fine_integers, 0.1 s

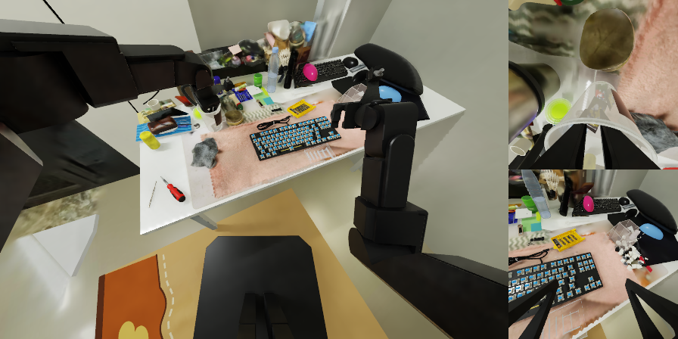R 601 -279 146, 82 -11 -56, -4 -99 13, 99. L 701 197 68, 14 5 -99, -83 -53 -15, 18. Base. Camera 219 26 447, 50 0 -86, -1 -100 0
60085,-27894,14627,26617,437,13954,9920,70087,19725,6767,-26507,14533,-1534,1763,0,0,0

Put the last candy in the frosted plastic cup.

60092,-27884,14621,26617,436,13957,9921,70075,19751,6706,-26458,14540,-1482,2887,0,0,2
